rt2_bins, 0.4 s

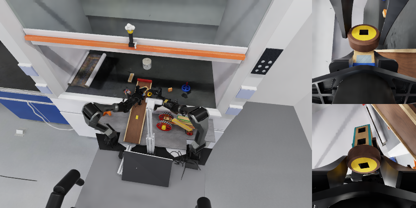R 292 72 145, 45 89 -6, -37 13 -92, 51. L 322 113 135, 88 -44 -17, -22 -6 -97, 31. Camera -461 -101 1108, 57 10 -82, 17 -98 1

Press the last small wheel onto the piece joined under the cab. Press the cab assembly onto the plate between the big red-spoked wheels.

0 129 127 128 140 140 125 148 128 128 127 128 129 127 209
